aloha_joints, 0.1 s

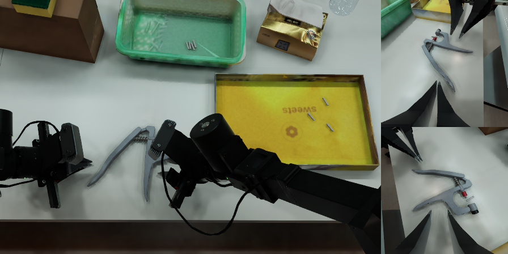R joints 44 103 50 0 -17 -11, 261 33 35, 21 64 -74, 90 -42 -11, 29. L joints 5 88 37 -25 49 76, 268 194 34, 20 -74 -64, -97 -25 -1, 0. Camera 3 3 850, 39 -2 -92, 0 -100 2
[0.086, 1.542, 0.652, -0.434, 0.857, 1.319, 0.00, 0.777, 1.790, 0.876, -0.002, -0.297, -0.200, 0.34]

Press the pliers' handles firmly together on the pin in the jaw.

[0.086, 1.542, 0.652, -0.434, 0.857, 1.319, 0.00, 0.743, 1.800, 0.741, 0.272, -0.527, -0.460, 0.41]
